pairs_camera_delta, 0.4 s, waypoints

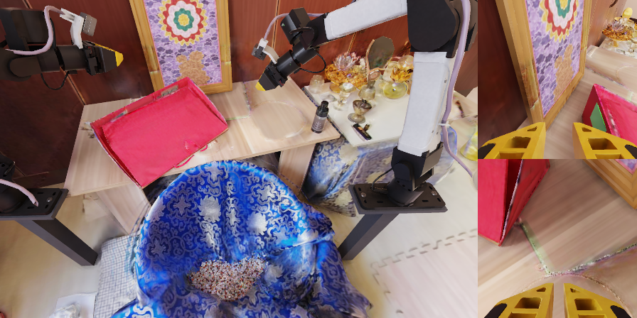R 66 -233 745, -71 39 59, 27 -63 73, 6. L -336 -284 650, 69 -33 64, 71 46 -53, 18. Camera 507, 1 -67 -74

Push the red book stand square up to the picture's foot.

R: position x=-52 y=+4 z=+14 rotation rx=+2.6 ry=-11.3 rz=-5.7 grip=-1 | L: position x=-2 y=+44 z=-34 rotation rx=-3.0 ry=-7.5 rz=+0.8 grip=-5
